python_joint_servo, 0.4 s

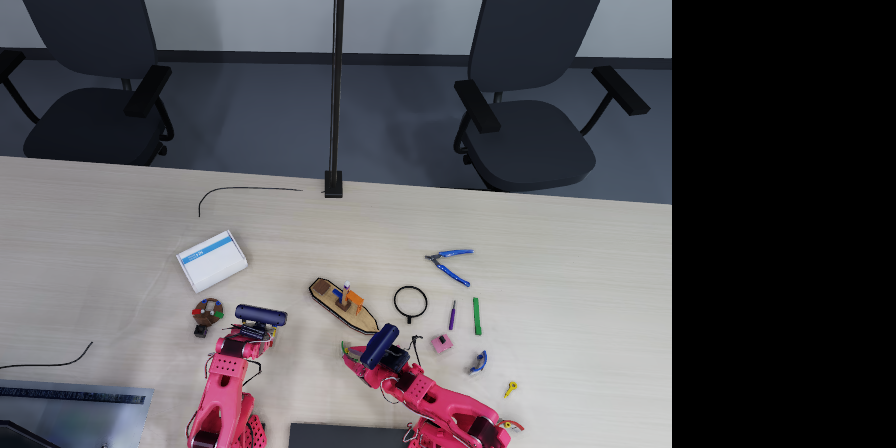R joints -52 -39 69 9 98, 133 -12 69, 48 60 -64, 82 -56 10, 11. L joints 8 -54 51 65 94, 163 174 92, 47 -4 -88, -9 -100 -1, 18. Camera -105 24 878, 57 0 -82, 4 -100 3
right.servo_j([-0.916, -0.673, 1.202, 0.158, 1.718])
right.gripper.move(0.011)
left.servo_j([0.131, -0.941, 0.892, 1.126, 1.645])
left.gripper.move(0.018)

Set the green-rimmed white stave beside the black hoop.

right.servo_j([-0.923, -0.671, 1.217, 0.149, 1.720])
right.gripper.move(0.010)
